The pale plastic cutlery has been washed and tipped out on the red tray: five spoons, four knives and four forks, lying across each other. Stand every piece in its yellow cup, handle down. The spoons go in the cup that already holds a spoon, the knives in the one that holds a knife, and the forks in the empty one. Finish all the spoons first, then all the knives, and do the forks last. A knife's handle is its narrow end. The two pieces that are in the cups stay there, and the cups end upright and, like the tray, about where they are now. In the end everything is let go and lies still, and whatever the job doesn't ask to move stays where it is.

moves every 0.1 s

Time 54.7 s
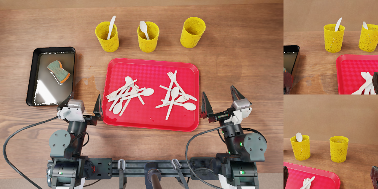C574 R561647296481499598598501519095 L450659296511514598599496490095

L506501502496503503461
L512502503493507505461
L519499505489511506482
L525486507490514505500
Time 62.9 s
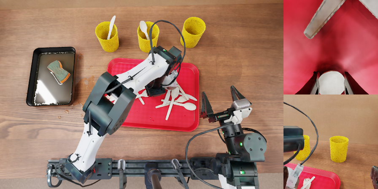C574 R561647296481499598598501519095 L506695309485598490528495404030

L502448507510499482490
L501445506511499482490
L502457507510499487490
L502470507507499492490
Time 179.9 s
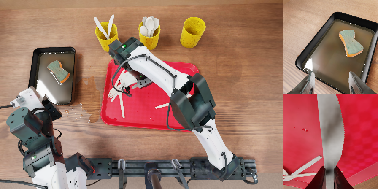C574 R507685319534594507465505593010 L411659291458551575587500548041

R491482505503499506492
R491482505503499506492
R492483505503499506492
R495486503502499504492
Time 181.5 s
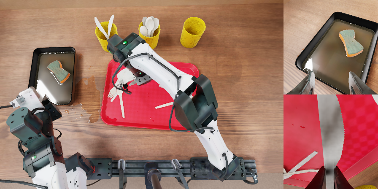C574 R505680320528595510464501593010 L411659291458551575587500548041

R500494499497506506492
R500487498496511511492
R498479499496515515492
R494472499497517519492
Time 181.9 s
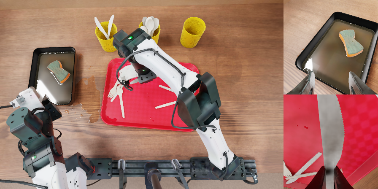C574 R506679320522598502473504596010 L411659291458551575587500548041

R492466499498518521492
R489464500499519523492
R488466501499519523492
R485468504499520523492
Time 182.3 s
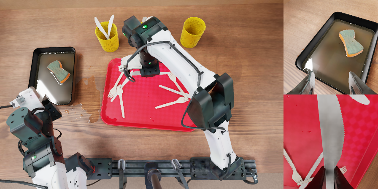C574 R506671321505600499488502599010 L411659291458551575587500548041

R482470507499520523492
R477472512499520523492
R474470516500519523492
R470467521502519523492
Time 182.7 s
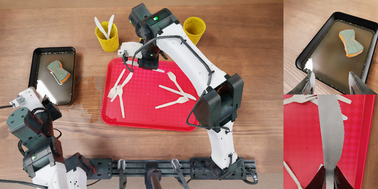C574 R500663326481598501509501600010 L411659291458551575587500548041

R469469523502519523492
R468472525502520522492
R470477525501520521492
R470480526501520521492
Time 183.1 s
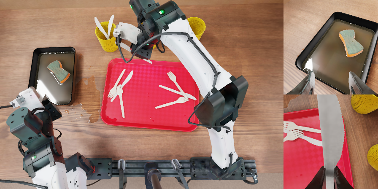C574 R491653336461591514527496596010 L411659291458551575587500548041

R471483526501520520492
R472483525501520520492
R473485524501519519492
R474487521501519518492
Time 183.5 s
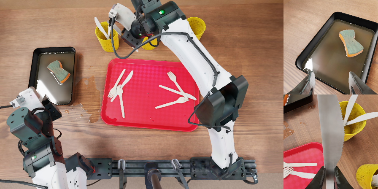C574 R482646348446578532545495589010 L411659291458551575587500548041

R475488520501519517492
R476488520502519516492
R475487520504519515492
R475489521505520514492
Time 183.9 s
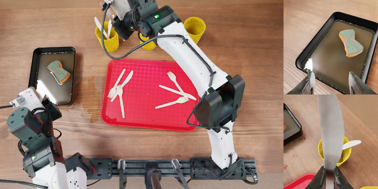C574 R475640356439564546559497581010 L411659291458551575587500548041

R476492522505520513492
R477499524505520512492
R477507527504519510492
R479521527501516506492
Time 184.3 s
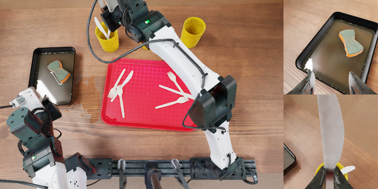C574 R467632364440548564572499569010 L411659291458551575587500548041

R480525525500513504492
R485527519499509502492
R488527513499506500492
R490530508498504499492
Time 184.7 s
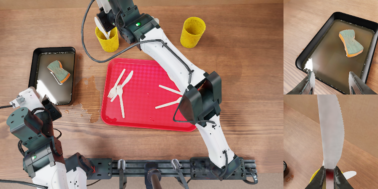C574 R464640369445548568577500563010 L411659291458551575587500548041

R491533505497503499492
R491538503496502498492
R491544502495502497492
R492553501494502496492
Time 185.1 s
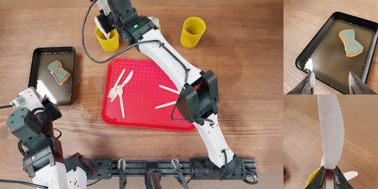C574 R463645371445549568578500563010 L411659291458551575587500548041

R493558500493502496492
R494550499493501496492
R494546498494501496492
R494542498495501497492
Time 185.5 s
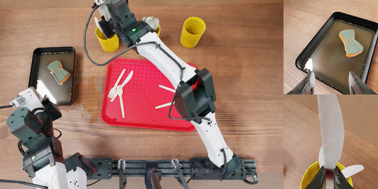C574 R463653371447552566578500563010 L411659291458551575587500548041

R494541498495501497492
R494539498495501497492
R494538497495501497492
R494536497495501497492
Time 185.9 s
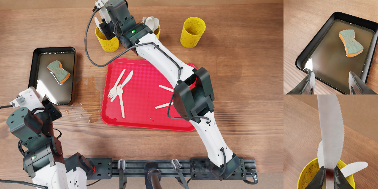C574 R462657372447554566578500563010 L411659291458551575587500548041

R495535497495501497492
R495535497495501497492
R495534497496501497492
R494533497496501498492
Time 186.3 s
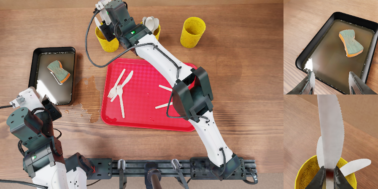C574 R462660372448555565578500563010 L411659291458551575587500548041

R495531497496501498492
R495531496496501498492
R495531496496501497492
R495529496496501498492
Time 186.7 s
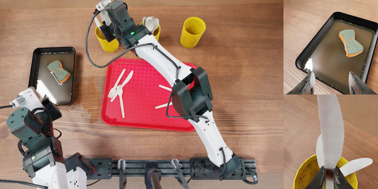C574 R462661372448556565578500563010 L411659291458551575587500548041

R495528496496501498492
R495527496496501498492
R495527496496501498492
R496523497497501498492
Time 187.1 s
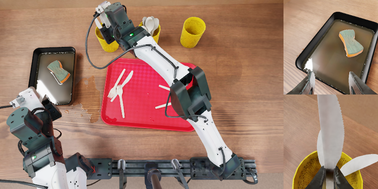C574 R462664371448557564578500563010 L411659291458551575587500548041

R498515498
R500504500500501500518
R501498501501501500518
R501497501500501500513
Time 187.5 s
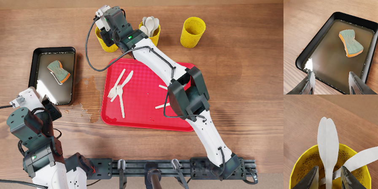C574 R461669371450559563579500562026 L411659291458551575587500548041

R501497501
R500496500
R500496500
R500497500
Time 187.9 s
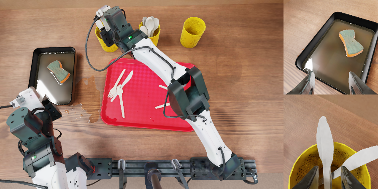C574 R461669371450559563579501562026 L411659291458551575587500548041

R499496500
R499495501
R499495501
R499494501
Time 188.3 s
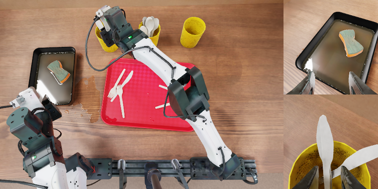C574 R461669370450560563579501562026 L411659291458551575587500548041

R499495501
R499497501
R499497501
R499498501
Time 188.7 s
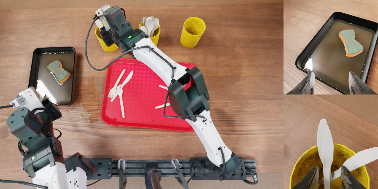C574 R461668371450559563579501562026 L411659291458551575587500548041

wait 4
R502497497
R504494495
R507487491
R511480486
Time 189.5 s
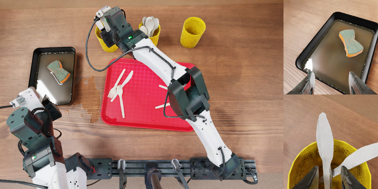C574 R462670370451560563579501562026 L411659291458551575587500548041

R515465483 L508501503497503498485
R518451481503501503500 L515502506495506497485
R524453480504502503500 L524500512492511496493
R530460479504504503500 L528496516491513496500
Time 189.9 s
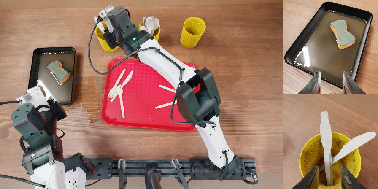C574 R467663364451560563579501561026 L417662293468560574591500540027

R537473477502505501500 L532495519489515496500
R542483477501507501500 L534496519488515496500
R545487477501508501500 L535496519487515496500
R549487479501509501500 L535497519487515497500
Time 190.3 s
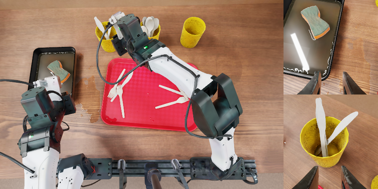C574 R477661356454561565582501557026 L429664298485574566598500521027

R550486480502509501500 L534497520487515497500
R549486480502509501500 L534497520487515498500
R549488479502509501500 L535497520487515499500
R549490478502509501500 L537498520487516499500
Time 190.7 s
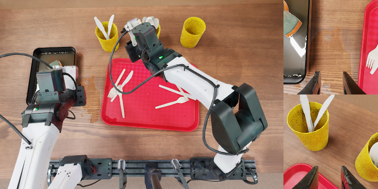C574 R490660349460560569586500551026 L441665303498586552600500503027

R549491478502509501500 L537498520487516500500
R549492478501509500500 L537499521487517501500
R548492478501509501500 L537499521487517502500
R548493478502509501500 L538500520487518502500
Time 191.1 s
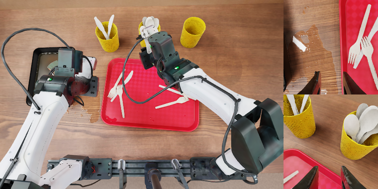C574 R504659342465561572590500544026 L453666308505594535599500485027

R548494477502509501500 L539500520487518503500
R548496476501509500500 L539501520486518503500
R548496476501509500500 L539502520486519504500
R548497476501509501500 L539503521487519504500
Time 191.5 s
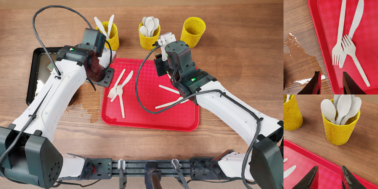C574 R517658335471560575593500536026 L465667314505599515594500466027

R547499475501509500500 L538505520488518505500
R547501475501509500500 L537506519489517505500
R547503474500509500500 L529511515491514505500
R547504473499509500500 L523515512494512504500
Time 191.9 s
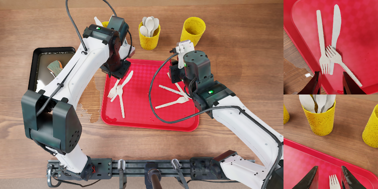C574 R531658328478559577596500528026 L476670319502600502587499451027

R546505473499508499500 L513519507496508503500
R545505473500508499500 L507520504498505502500
R544506473500507499500 L503514502499503501500
R543507472499506499500 L502510500
